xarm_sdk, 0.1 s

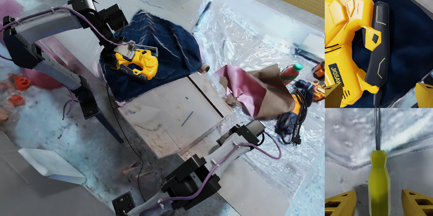R 504 -247 31, 16 2 -99, 9 -100 -1, 44. L 244 290 221, 24 -4 -97, -77 -62 -17, 72. Camera 164 -263 776, 21 40 -89, 89 -46 0
right.set_servo_cartesian([503.5, -247.1, 30.6, -179.4, -9.2, 4.9])
right.set_gripper_position(400)
left.set_servo_cartesian([244.2, 289.6, 221.2, -170.2, -10.5, -53.1])
left.set_gripper_position(655)

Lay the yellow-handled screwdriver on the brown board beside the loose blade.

right.set_servo_cartesian([505.1, -246.0, 10.7, -179.5, -8.4, 5.4])
right.set_gripper_position(404)
left.set_servo_cartesian([244.2, 289.6, 221.2, -170.1, -10.6, -53.2])
left.set_gripper_position(662)
